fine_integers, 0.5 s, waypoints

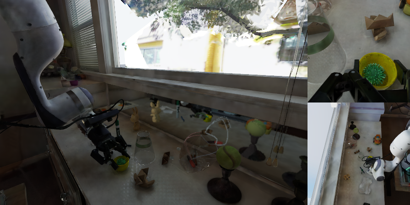R 425 -6 29, 21 -79 -57, -97 -26 0, 57. Camera 208 -444 396, 63 72 -28, 75 -66 -2
42495,-577,2896,18849,-14464,9869,5725

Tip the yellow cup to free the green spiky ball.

39654,-469,5496,14674,-20061,11549,1673
